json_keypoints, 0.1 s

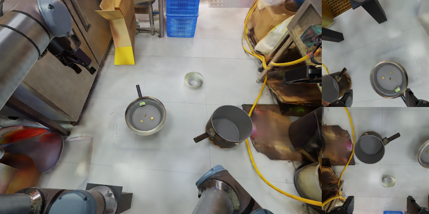R 371 -349 874, 48 -2 -88, 1 100 -2, 87. L 467 343 764, -8 -33 -94, 29 89 -34, 88. Camera 83 -3 1209, 48 7 -87, 8 -100 -4
{"right": {"points": [313.6, -346.0, 979.1, 370.6, -402.2, 874.9, 371.3, -295.0, 872.6]}, "left": {"points": [476.6, 382.8, 876.4, 482.7, 391.1, 745.3, 451.2, 295.0, 781.9]}}

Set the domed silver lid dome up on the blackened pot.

{"left": {"points": [498.0, 393.6, 853.4, 497.3, 389.4, 721.9, 463.7, 298.7, 769.1]}}
